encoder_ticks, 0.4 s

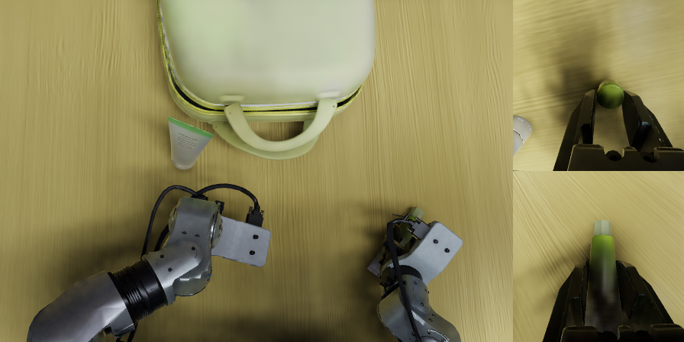R joints -4 -12 12 -28 55 30 -63, 252 -186 13, 65 -35 -67, -57 -81 -14, 28. L joints -59 59 -62 -20 6 47 -71, 238 121 16, -3 -14 -99, -97 22 -1, 25. Camera 148 200 841, 23 -18 -96, -1 -98 19
1999,1907,2184,1730,2673,2390,1335,28,1379,2719,1348,1819,2119,2586,1245,25

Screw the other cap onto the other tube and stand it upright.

1994,1906,2179,1702,2687,2411,1307,0,1370,2720,1347,1810,2117,2599,1234,0
